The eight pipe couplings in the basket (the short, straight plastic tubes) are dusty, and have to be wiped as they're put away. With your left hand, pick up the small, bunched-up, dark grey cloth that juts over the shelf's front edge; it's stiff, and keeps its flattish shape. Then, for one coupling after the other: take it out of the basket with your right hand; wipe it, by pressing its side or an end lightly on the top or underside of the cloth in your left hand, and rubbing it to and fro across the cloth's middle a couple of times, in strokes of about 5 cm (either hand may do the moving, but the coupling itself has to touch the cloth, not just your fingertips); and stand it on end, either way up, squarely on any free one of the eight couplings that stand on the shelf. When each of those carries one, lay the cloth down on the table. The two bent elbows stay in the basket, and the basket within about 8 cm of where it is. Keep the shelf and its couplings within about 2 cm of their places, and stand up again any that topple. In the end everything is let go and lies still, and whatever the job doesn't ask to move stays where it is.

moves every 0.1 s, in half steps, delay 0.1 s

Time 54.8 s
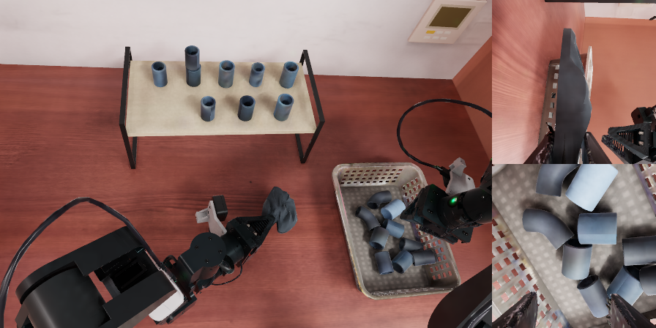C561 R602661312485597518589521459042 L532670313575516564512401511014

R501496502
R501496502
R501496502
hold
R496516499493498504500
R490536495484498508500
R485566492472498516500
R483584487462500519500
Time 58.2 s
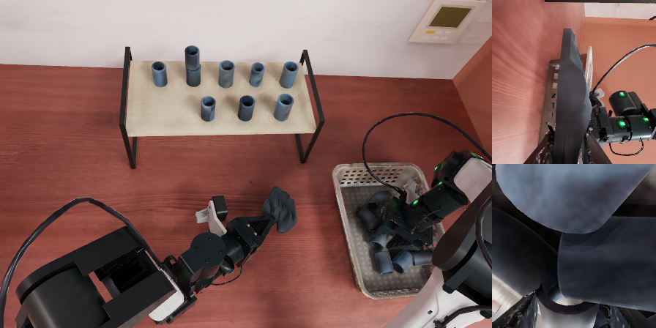C561 R596686309467593481586521454032 L532670313575516564512401511014

R499500498500502500469
R499502498500500500469
R499500498500500500469
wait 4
R503476501502500499490
R506450504503500497490
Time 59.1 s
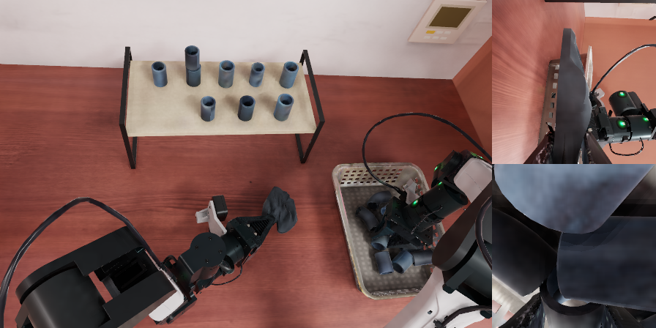C561 R595686309467592481586521453032 L532670313575516564512401511014

R503416509501502497490
R506386523506504492490
R483380531506508487490
R456384532506510487490
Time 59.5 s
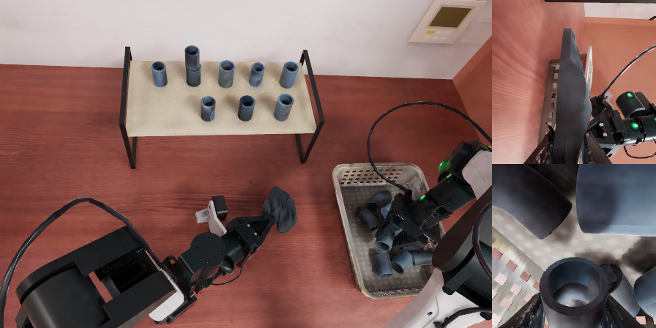C561 R594674307465590476585520451032 L532670313575516564512401511014

R429418526501510489490
R420448520499512492490
R416466513496514495490
R438474504497512499490
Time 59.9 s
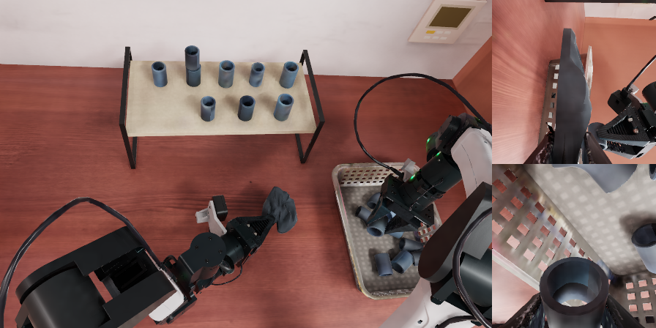C561 R583666310469591474585515449032 L532670313575516564512401511014

R434474505497512499490
R425472508497512497490
R408470509497512497490
R430472506499512498490
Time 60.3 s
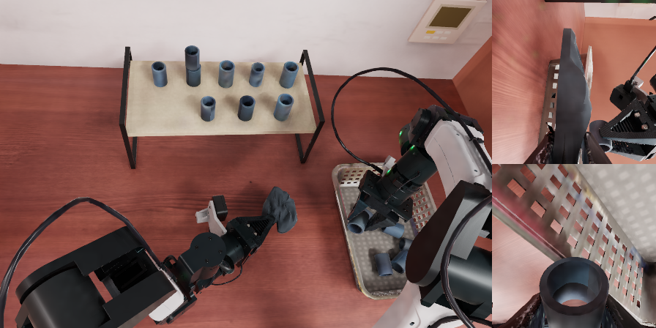C561 R573665311470591470584510447032 L532670313575516564512401511014

R434472505499514498490
R427472508497514499490
R410470509497512497490
R429472509500510500490
